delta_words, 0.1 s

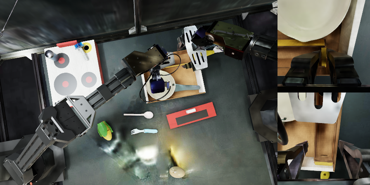R 168 707 189, -15 99 -5, -24 1 97, 60. L 46 747 169, -2 100 6, -98 -1 -19, 7. Camera 767, 0 100 7, 100 0 0

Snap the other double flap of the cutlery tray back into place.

R right 11 up 18 away 10 tipaway 2 ccw 4 close 22 L right 0 close 7
